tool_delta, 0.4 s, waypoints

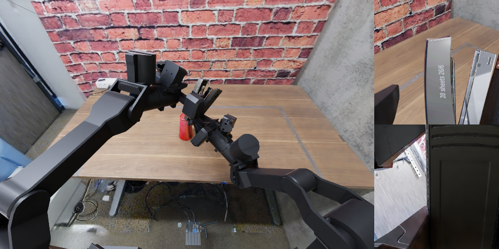R 26 364 385, -65 -32 69, 51 49 71, 31. L 13 280 406, 70 31 64, 67 4 -74, 72. Camera 637, -1 73 69, 100 1 0

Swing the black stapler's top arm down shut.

R499500500499500501469 L503515507499501500501
